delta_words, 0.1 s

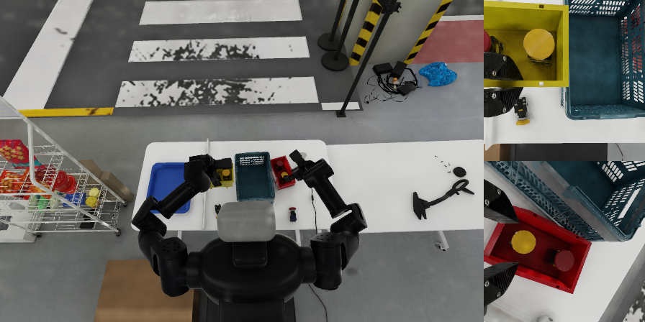R 238 1365 670, -31 88 35, 76 0 65, 53. L -148 1240 564, 21 98 4, 4 3 -100, 8. Camera 1489, -2 87 49, 100 2 0

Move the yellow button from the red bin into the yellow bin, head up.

R right 0 tipaway 0 open 1 L right 53 up 12 away 7 tipaway 1 close 8
